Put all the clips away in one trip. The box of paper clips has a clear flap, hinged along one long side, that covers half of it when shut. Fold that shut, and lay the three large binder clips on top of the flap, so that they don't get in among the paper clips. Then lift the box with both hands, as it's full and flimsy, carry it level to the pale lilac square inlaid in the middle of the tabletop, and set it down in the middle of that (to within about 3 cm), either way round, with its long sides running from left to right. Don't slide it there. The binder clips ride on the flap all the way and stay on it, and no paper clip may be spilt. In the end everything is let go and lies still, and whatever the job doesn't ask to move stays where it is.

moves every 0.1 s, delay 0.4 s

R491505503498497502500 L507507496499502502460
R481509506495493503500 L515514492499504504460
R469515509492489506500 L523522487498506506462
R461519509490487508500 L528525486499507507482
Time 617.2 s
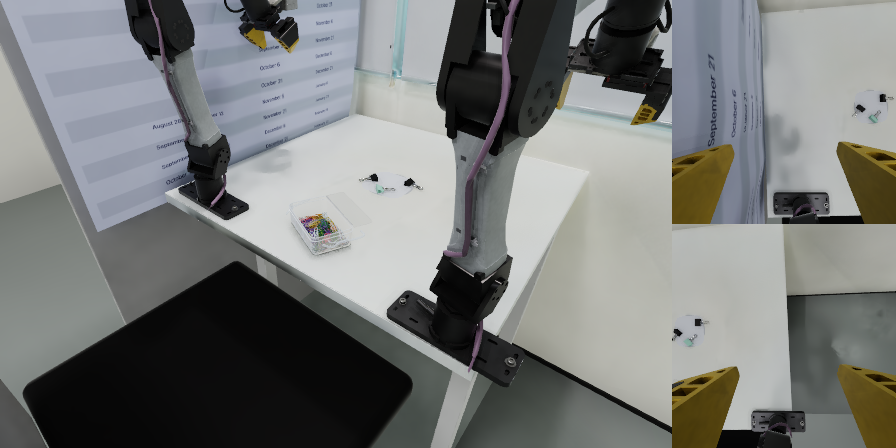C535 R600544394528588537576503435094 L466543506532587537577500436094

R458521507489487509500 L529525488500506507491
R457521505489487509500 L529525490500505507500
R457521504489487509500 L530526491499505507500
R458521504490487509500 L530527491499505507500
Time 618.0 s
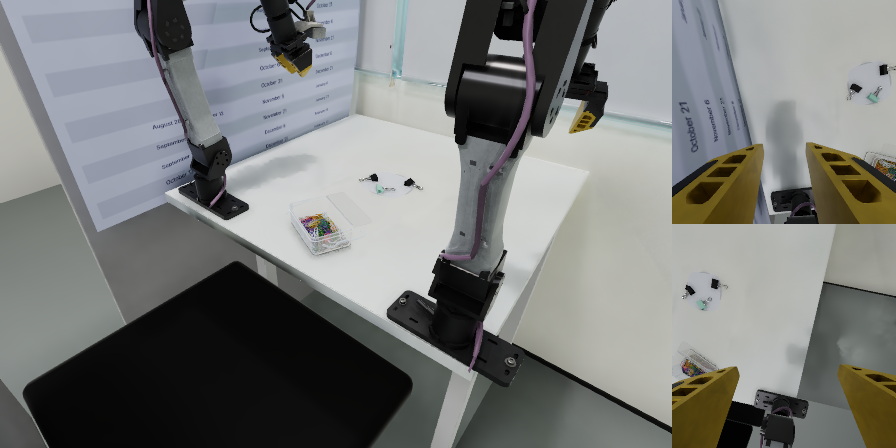C535 R581552402510594531590504457094 L480557496525593527564505423038

R456521506492486513500 L531528487498506506500
R455520507492486513500 L531528488498507506500
R454520507493486514500 L530529487497507507500
R455519508494486514500 L530528487497507506500
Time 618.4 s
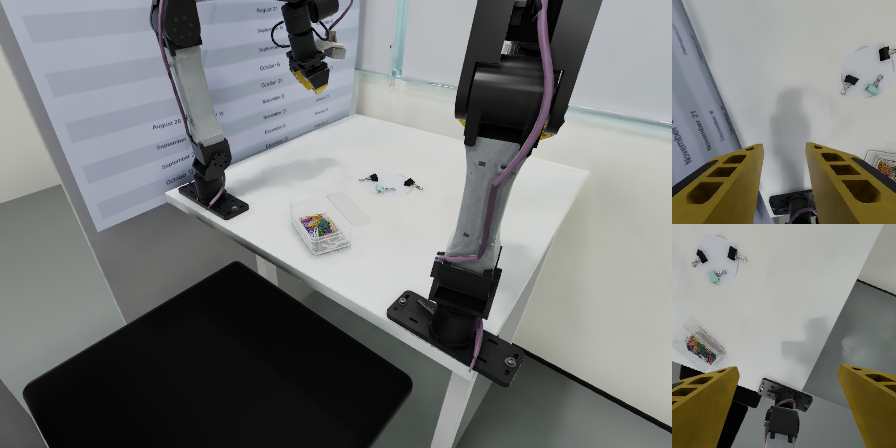C535 R568557405499597524596508472094 L490566491520596521556507417038

R455519508495486515500 L531527486497508506500
R455518510496486515500 L533524487498508504500
R454518510496485515500 L535522486498508503500
R454518510497485515500 L535522485497508503500
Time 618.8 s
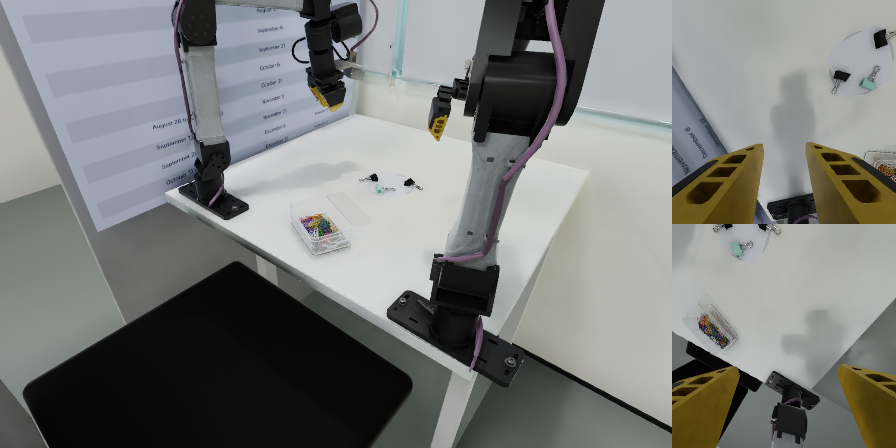C535 R555564408486598516598516487094 L499576486514598515547507412038

R454518509497484515500 L535523484496509504500
R454517509498484516500 L534525484495509504500
R454517509499484516500 L533525483495510504500
R454517509499484517500 L532526481494510504500
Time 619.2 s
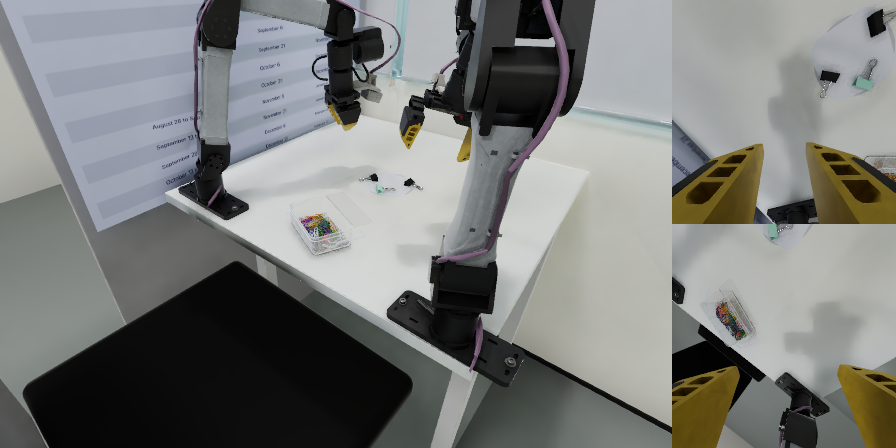C535 R543570412473596510596527501094 L508586481508599511537507408038

R454517509499484517500 L531525481494511504500
R454516509500484518500 L529526481493511504500
R454516509500484518500 L518523486494508503500
R457514507501486517500 L508519490496505502500
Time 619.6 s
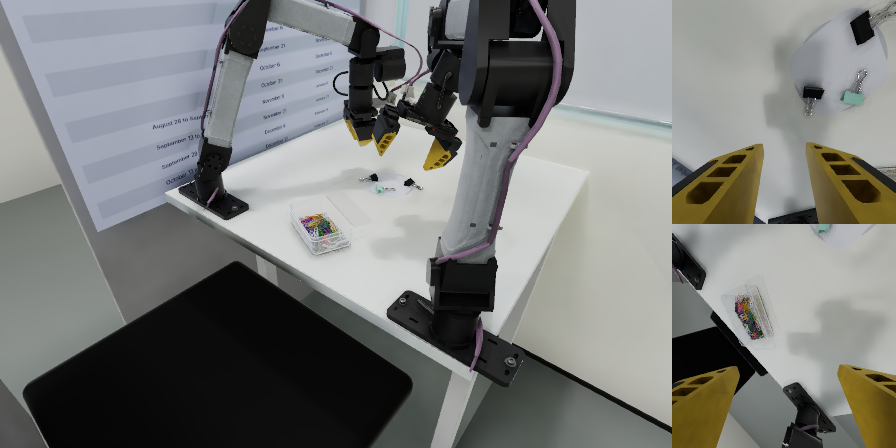C535 R530575416461592504591538515094 L518594477503600507529505404038

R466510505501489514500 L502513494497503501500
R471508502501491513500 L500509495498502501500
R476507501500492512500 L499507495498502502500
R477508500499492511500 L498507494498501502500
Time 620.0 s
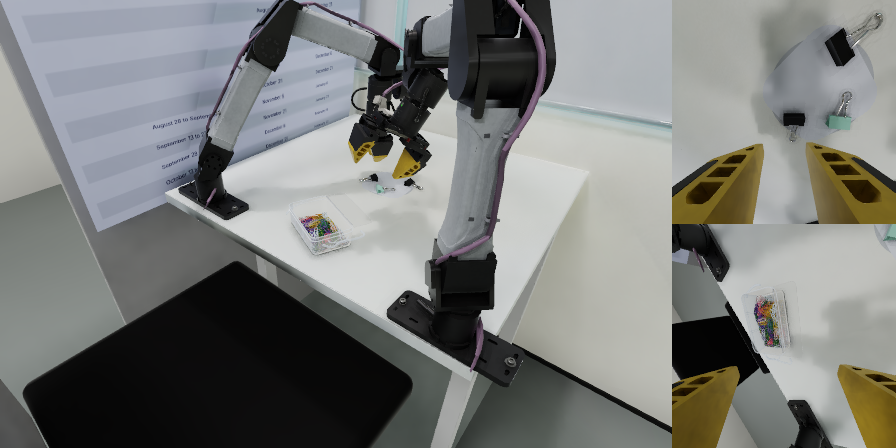C535 R517581420449586497582549528094 L526603473501600502521502402038

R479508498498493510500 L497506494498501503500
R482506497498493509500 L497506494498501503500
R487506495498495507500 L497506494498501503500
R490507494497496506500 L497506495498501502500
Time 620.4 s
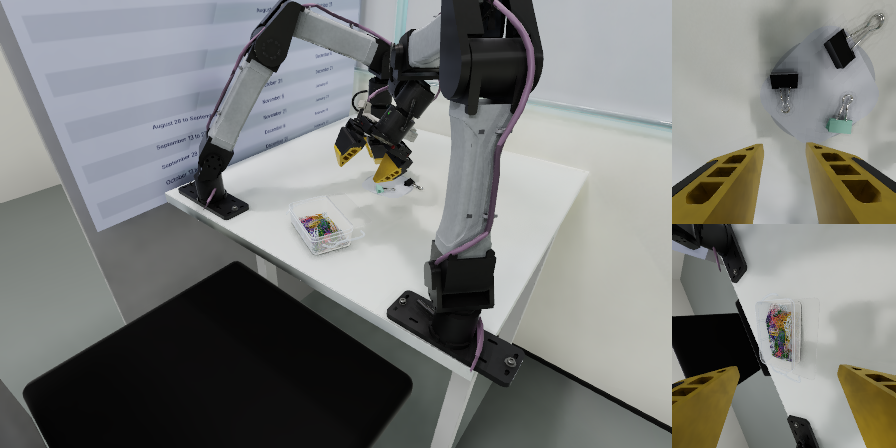C535 R510584423442581495575555536094 L527604473502600502520502402038

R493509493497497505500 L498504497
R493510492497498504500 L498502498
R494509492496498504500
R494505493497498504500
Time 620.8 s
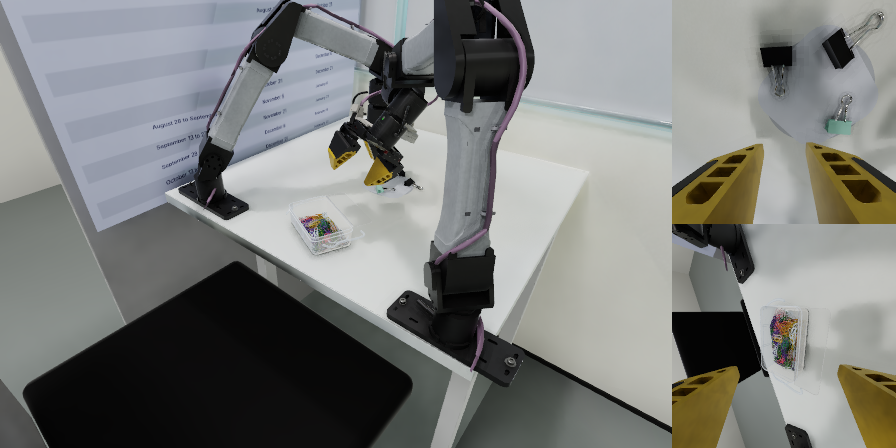C535 R506587424439579494571558540094 L527604472501600501519501402038

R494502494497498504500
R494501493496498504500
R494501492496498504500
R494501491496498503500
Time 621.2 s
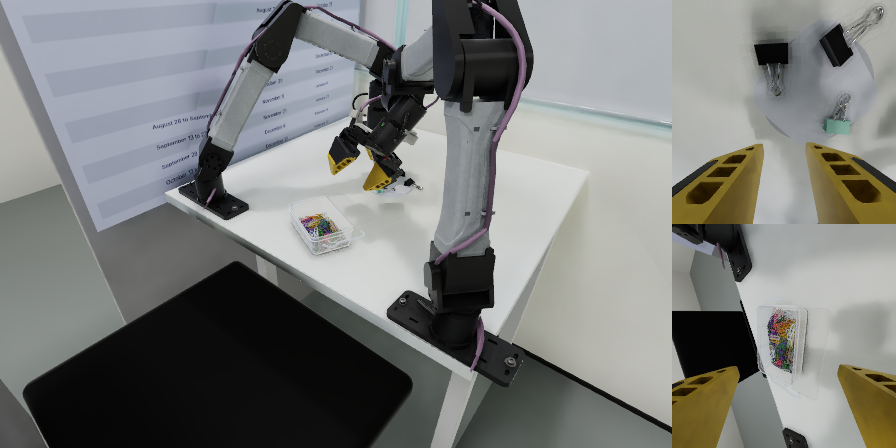C535 R506589424438578493570559541094 L526605471501600500519500402038

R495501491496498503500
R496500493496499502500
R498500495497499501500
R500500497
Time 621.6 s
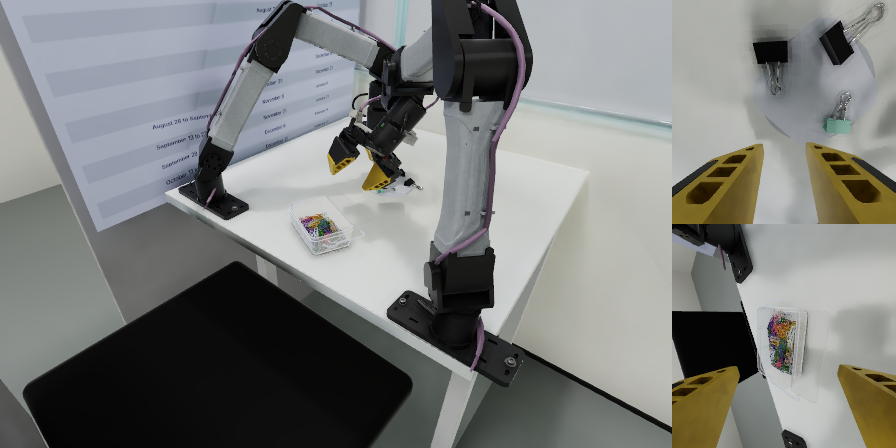C535 R505589424437578494569559541094 L526605471500600500519500402038

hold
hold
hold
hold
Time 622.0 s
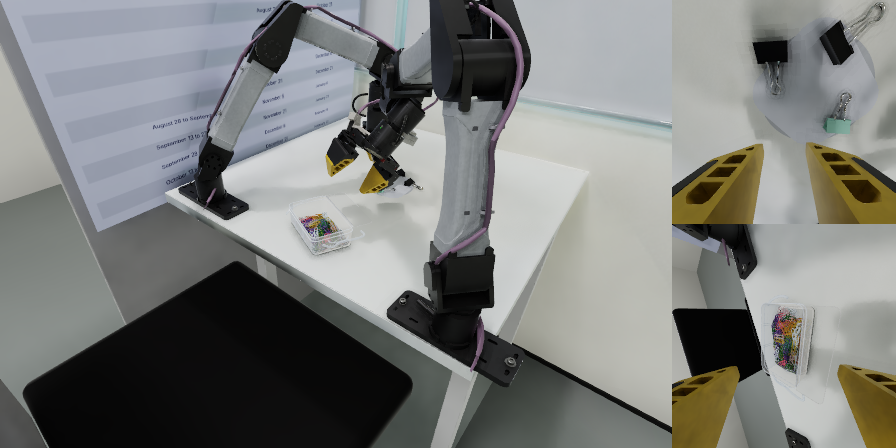C535 R504590422436576490567562540094 L526605471500600500519500402038

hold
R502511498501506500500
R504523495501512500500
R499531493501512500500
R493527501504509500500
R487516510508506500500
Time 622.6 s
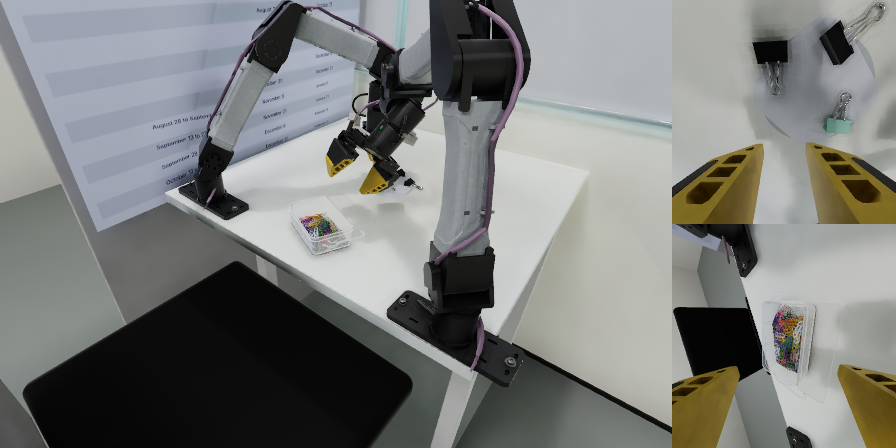C535 R504590422436576489567562540094 L526605471500600500519500402038

R483510509508504501500
R489496509507503500500 L512503504
R496483509506503500500 L523507507
R500470510506503500500 L535509510
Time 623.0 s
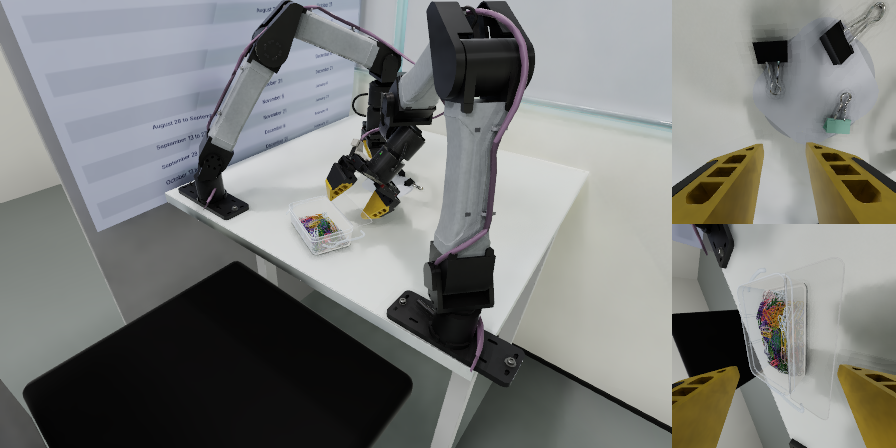C535 R504601416436576490570564531094 L526605471500600500519500402038

R500461510505503500500 L537508511
R495461506506503497500 L533509510
R490465499506503494500 L529511510
R482475493505505489500 L518515507499499503500
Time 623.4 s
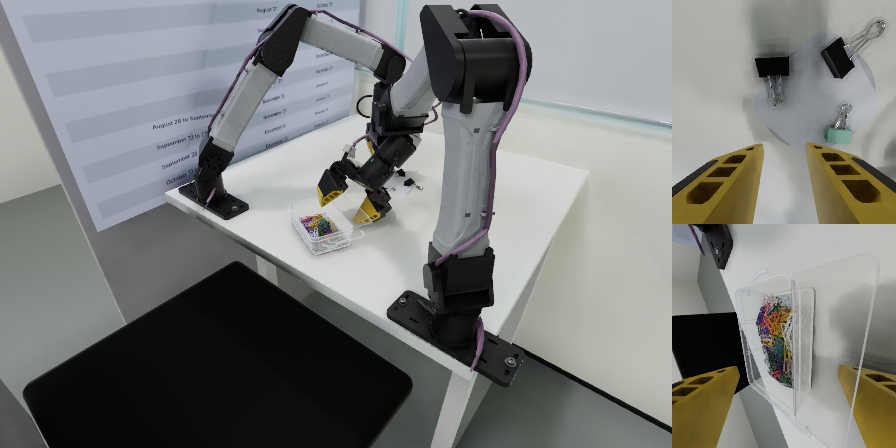C535 R500603416435576492570563532094 L531607473501600500519500402038

R477483494504508485500 L509518504499499504500
R476496498504513481500 L500513502499499504500
R476505502504518479500 L498507501
R480513507505523478500
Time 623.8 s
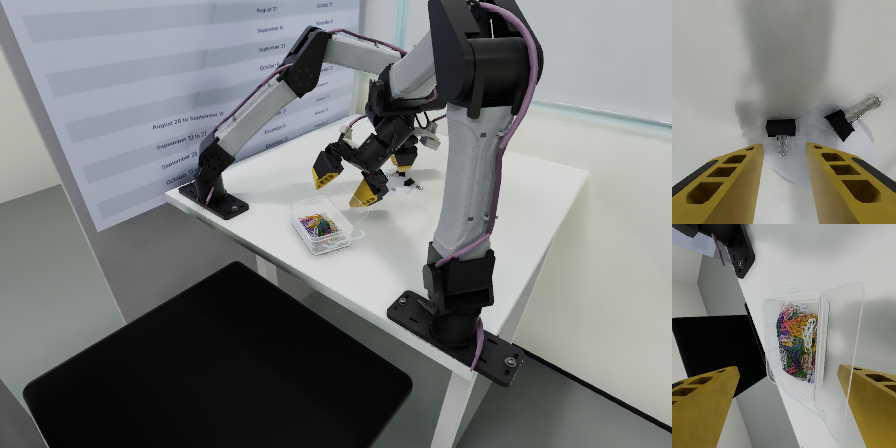C535 R497593416436577495571561535094 L544612476503600501519500402038

R485517514508525478500
R492518522508528480500
R497518526506530482500
R501511529505530487500
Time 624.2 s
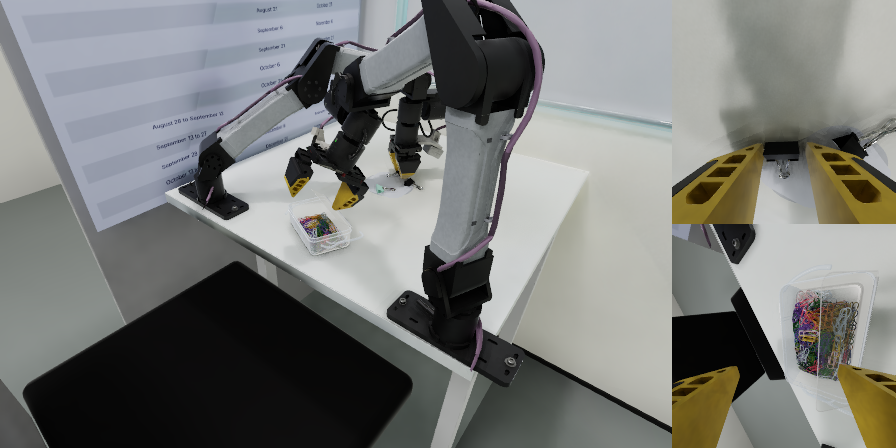C535 R487594409451587495582548532094 L545616477500600500519500402038

R502509528504529490500
R504495526502529492500 L499500501500500500484
R505481525501530492500 L500501501500500500484
R517476519501529493460 L500492501500500500491
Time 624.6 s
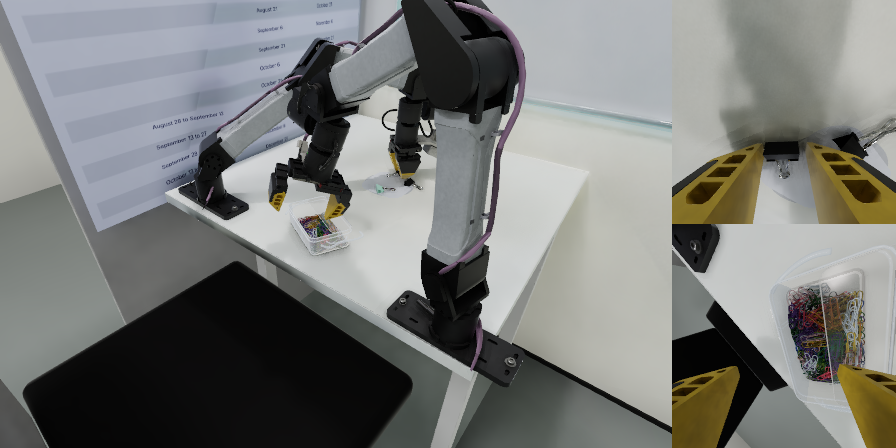C535 R483600409469595503594531516094 L545616477500600500519500402038

R529475510502527495460 L500483501500500500494
R543484501501525496460 L495475493500499500494
R551485499502525497468 L488471485500498500494
R552487499502524497478 L479472476500497501505
